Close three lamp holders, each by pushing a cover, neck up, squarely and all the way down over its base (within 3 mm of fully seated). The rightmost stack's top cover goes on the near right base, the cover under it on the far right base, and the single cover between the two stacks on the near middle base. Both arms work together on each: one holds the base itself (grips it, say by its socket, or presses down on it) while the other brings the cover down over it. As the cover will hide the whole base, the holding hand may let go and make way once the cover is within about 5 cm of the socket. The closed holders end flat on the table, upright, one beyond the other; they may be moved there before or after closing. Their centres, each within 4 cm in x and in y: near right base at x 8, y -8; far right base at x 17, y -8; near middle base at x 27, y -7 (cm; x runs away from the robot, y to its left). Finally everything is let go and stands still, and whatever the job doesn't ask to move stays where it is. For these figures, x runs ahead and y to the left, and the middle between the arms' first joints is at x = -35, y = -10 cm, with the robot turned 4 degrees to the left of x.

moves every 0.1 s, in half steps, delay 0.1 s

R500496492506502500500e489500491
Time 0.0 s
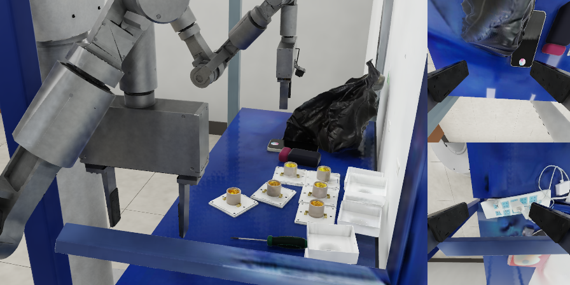C524 R476597395501600501597499474094e435573359 L553623597502600500477501403094e501597616

R497482466524506497500e455498465 L496502501
R498456432547510489500e412490437 L496502501
R496422395562516477500e378480420
R491382363565522459500e357470417
R481348341557524445500e349458426
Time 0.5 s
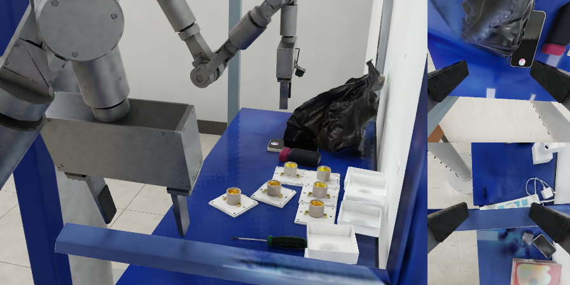C524 R478584379515592536595497468094e419570348 L553623597502600500477501403094e501597616

R467334337543524438500e359450439
R459348358529524446500e383454458
R464400408516516467500e425468477
R479460462505506486500e469486492
R492494492
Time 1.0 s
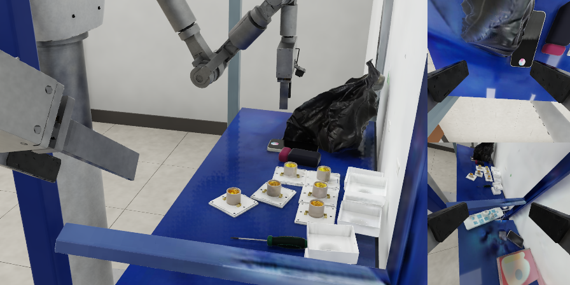C524 R471549347557561554580470449094e391560336 L553623597502600500477501403094e501597616

R498502499
R498502499
R495504497
R495504497
hold
hold
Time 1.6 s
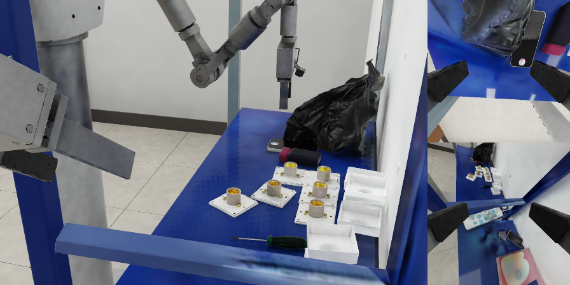C524 R471549347558561554580469449094e390561336 L553623597502600500477501403094e501597616

R499508498501504504500e494502500
R503536495499510511500e477506500
R506572492495518518500e455510502
R501610489491524527500e435512504
R491642490489528534500e416508504
R474666495488530539500e402500506
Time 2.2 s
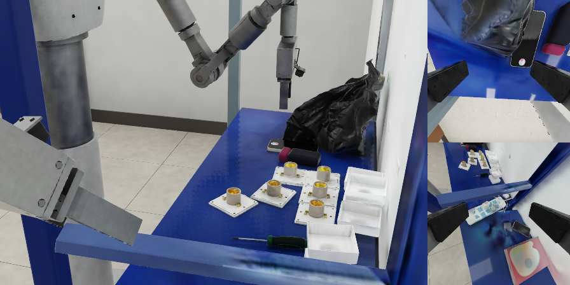C524 R472567345555572543576479438094e379562337 L553623597502600500477501403094e501597616

R450686506486528539500e390488508
R423698521484524540500e386472509
R393700540486520541500e390456508
R365690558490514540500e398440507
R341670579494508537500e408428507
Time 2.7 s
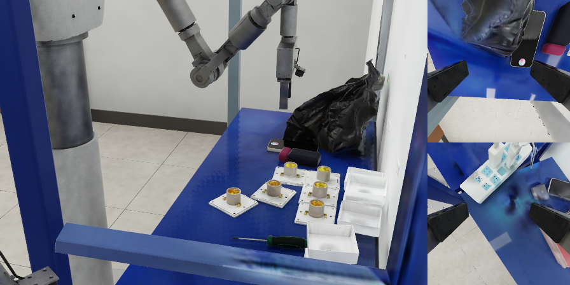C524 R454615351533592522564496423094e352556338 L553623597502600500477501403094e501597616

R323644596499506534500e423418507
R314614607505504532500e439414504
R315584611508502529500e457414502
R332552605511502524500e471422502
R359526589510504520500e482434501
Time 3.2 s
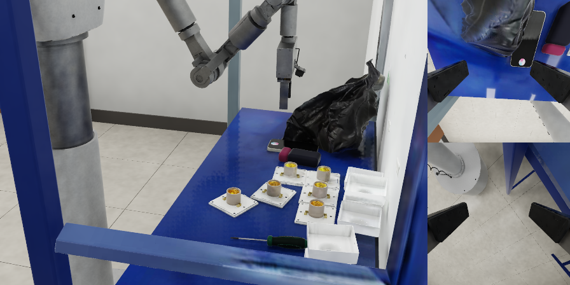C524 R409647378507597524559515421094e336537339 L553623597502600500477501403094e501597616

R394510569508504514500e490450501
R435502543507502509500e496468501
R473500516e500488500
R494500502
hold
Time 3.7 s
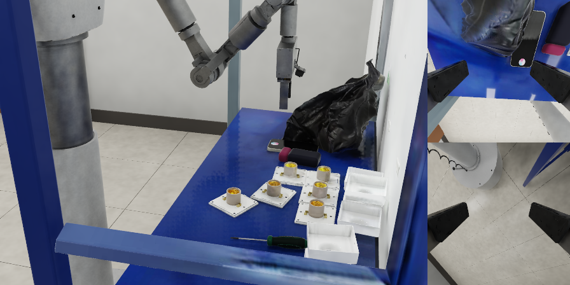C524 R390649391499596529555525420094e333527339 L553623597502600500477501403094e501597616

hold
hold
R509508510501496496500e500514500
R535524542506488484500e497544505
R569538585513478465500e497582511
R600544628519468449500e498616521
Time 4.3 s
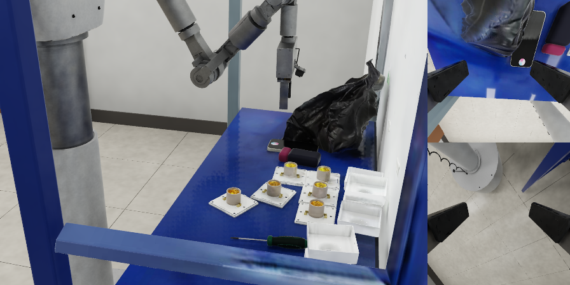C524 R395652396506594532562522425094e333534341 L553623597502600500477501403094e501597616

R617536667520464438500e501642535
R641512694519464426500e510660551
R646478713519464418500e516664566
R642440720518468414500e524658579
R629408711516474417500e530646587
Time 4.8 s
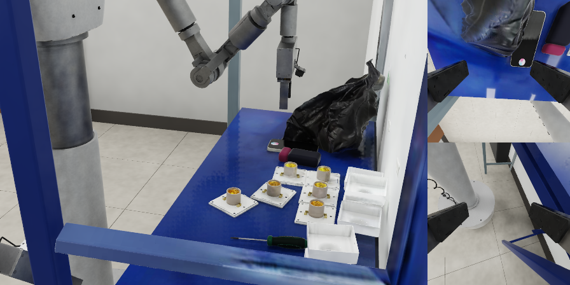C524 R429654443547569555585480452094e335570353 L553623597502600500477501403094e501597616

R606388689514482422500e535626588
R582384654510490433500e533600580
R556400611507494448500e526572565
R530434564504496468500e516540541
R509476525503498489500e504514515
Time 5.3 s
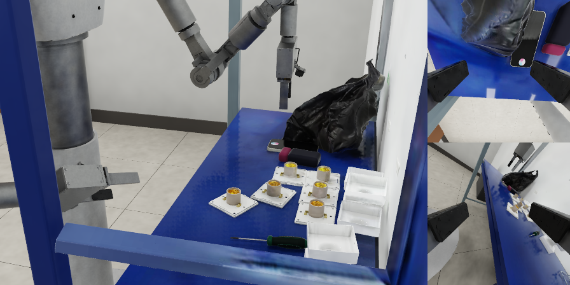C524 R451628483569528567566437459094e342597371 L553623597502600500477501403094e501597616

R502496506
hold
hold
hold
R508502500e500506508
R538506496498504499500e514520519
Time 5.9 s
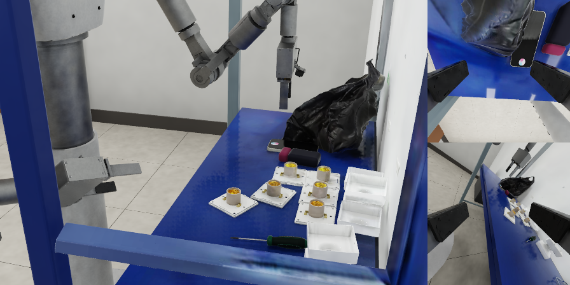C524 R452626485569526568564435459094e344599374 L553623597502600500477501403094e501597616

R576510491496508499500e538538531
R617510482491512496500e562552545
R655508470492518500500e584562558
R686500451492526502500e605566571
R708488428495536505500e622562582
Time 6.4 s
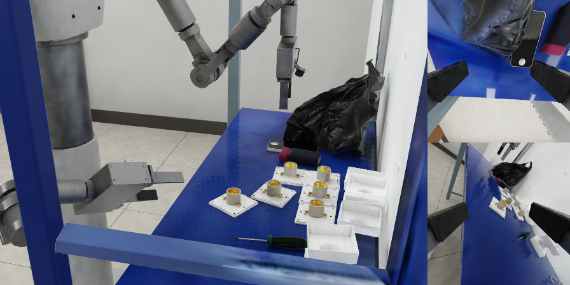C524 R480629480576530558560434455094e358610385 L553623597502600500477501403094e501597616

R718478404503546512500e637552591
R716466387511554516500e649538598
R698458375518560520500e653522603
R670456372525564524500e654504607
R637460381534566526500e650488606
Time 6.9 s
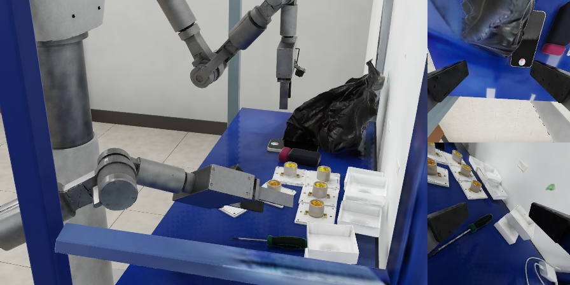C524 R534623450589541520541447425094e394620409 L553623597502600500477501403094e501597616

R603468401540564526500e638472603
R571480426542558526500e622462597
R543490453540552526500e605456587
R523496477538546525500e588454577
R509498493531536523500e569458564
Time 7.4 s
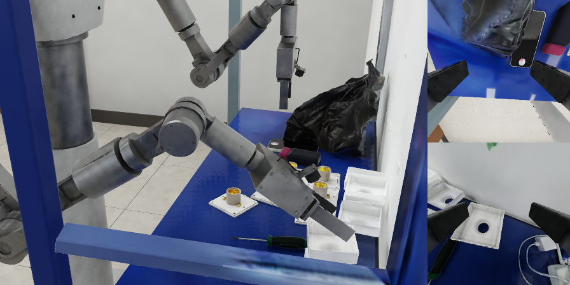C524 R555618429579561491500486401094e425612433 L553623597502600500477501403094e501597616

R501502504523524516500e548466545
R500500506515514508500e526480526
R499500502505506505500e510492512
hold
hold
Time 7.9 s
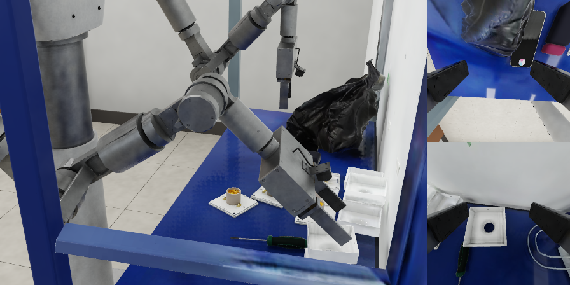C524 R555618428570570489484500401094e435606442 L553623597502600500477501403094e501597616

hold
hold
R497512497500500500460
R495522491500498500460
R493526489500498500460
R492526488500500500475e483516467
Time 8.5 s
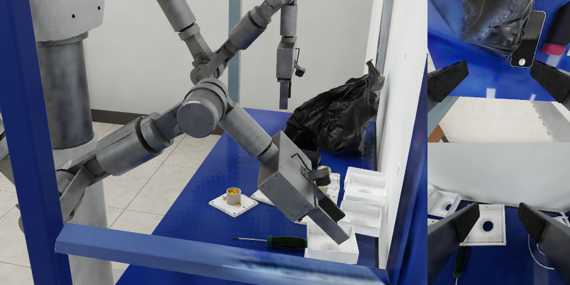C524 R555621428570571489485500401052e433607441 L553623597502600500477501403094e501597616

R492526488500500500489e482516464
R492526486
R494518493
R497520497
R500524500
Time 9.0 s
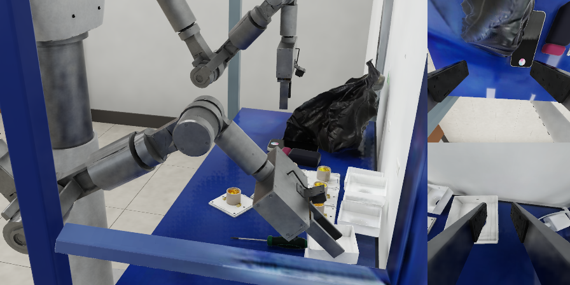C524 R553627424570571489484500401035e429610436 L553623597502600500477501403094e501597616

R500528500
R501528502e487508485
R500518500e491506484
R499506498498498501465
R500500500500498500465
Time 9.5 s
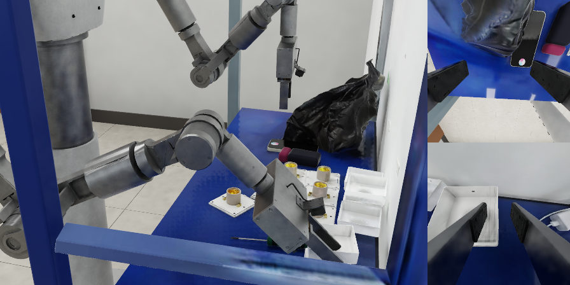C524 R553633425570571489484500401025e427611434 L553623597502600500477501403094e501597616

R500500500500500500484
hold
hold
hold
R501486502
R502474501
